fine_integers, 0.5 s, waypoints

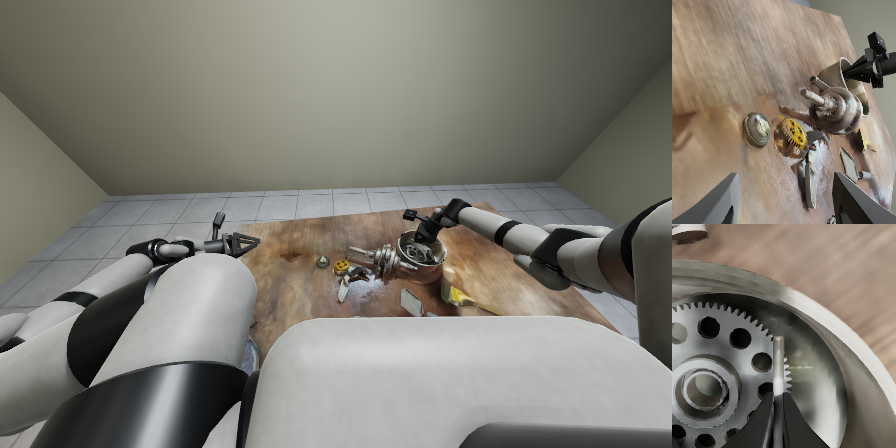R 570 -274 60, 15 23 -96, 83 -55 0, 4. L 464 321 181, 47 -82 -33, -34 -51 79, 44. Base. Camera 62 60 679, 70 0 -72, -1 -100 0
56959,-27387,5981,-26308,-14095,-3730,385,46366,32058,18110,19735,-660,7344,4445,0,0,0

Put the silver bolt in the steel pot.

56795,-27300,4100,-26275,-14091,-3700,0,46361,32050,18107,19719,-646,7335,4594,-1,-1,1
